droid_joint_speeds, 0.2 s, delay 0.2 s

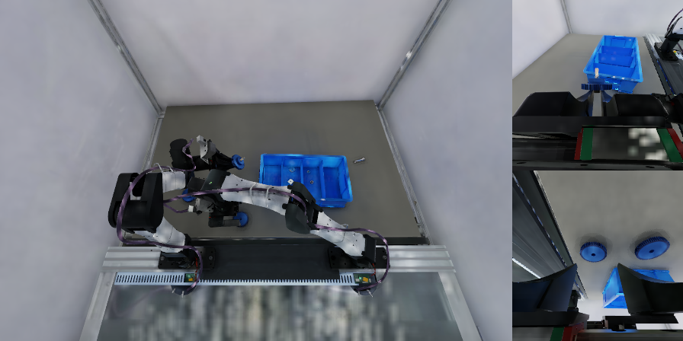R joints 72 146 139 -84 1 -19, 153 126 62, -2 1 -100, 100 2 -2, 83. L joints -1 95 36 39 78 20, 326 137 143, 18 -98 -7, -98 -18 -1, 12. Camera -103 19 855, 48 4 -87, 0 -100 -4

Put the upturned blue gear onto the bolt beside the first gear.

[0.01, 0.02, 0.05, -0.03, 0.01, -0.01, 0.00, 0.00, 0.00, 0.00, 0.00, 0.00, 0.00, 1.00]
